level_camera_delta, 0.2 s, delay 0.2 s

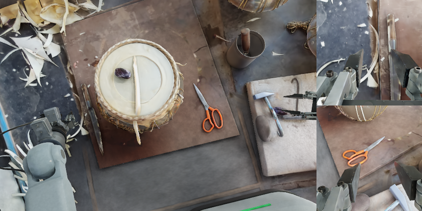R 451 809 135, -78 59 20, 23 -2 97, 49. L -355 889 109, -17 83 53, 95 0 30, 39. Camera 1081, 0 99 16, 100 0 0

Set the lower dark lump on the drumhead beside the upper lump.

R598584496496501492501 L500500500500500500499
